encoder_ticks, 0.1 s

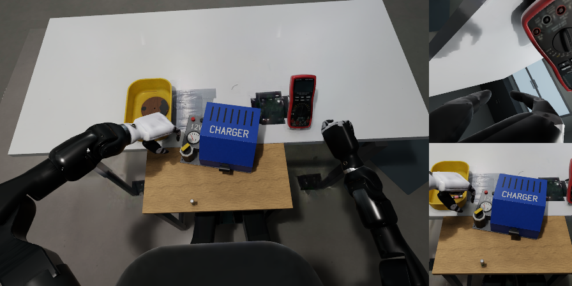R joints -22 -44 13 9 -104 -2 -13, 536 -369 97, 83 -33 -45, 52 75 40, 23, tips -6 89 168, -6 137 177, -16 96 119, -34 97 119, -51 98 109. L joints -82 57 -82 3 -3 -5 -18, 471 142 132, -11 -21 -97, 72 -69 7, 39, tips -15 89 171, -15 151 177, 1 103 122, 22 107 121, 38 109 117. Camera 154 -11 853, 40 3 -91, -2 -100 -5
1801,1553,2197,2146,865,2026,1898,23,-6,89,168,-6,137,177,-16,96,119,-34,97,119,-51,98,109,1116,2695,1110,2081,2017,1989,1838,39,-15,89,171,-15,151,177,1,103,122,22,107,121,38,109,117

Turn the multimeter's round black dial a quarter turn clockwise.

1797,1552,2193,2145,872,2025,1893,28,-6,89,168,-6,137,177,-16,96,119,-34,97,119,-51,98,109,1109,2719,1116,2048,2003,2016,1832,46,-14,90,170,-15,151,177,1,103,121,22,107,121,38,109,117
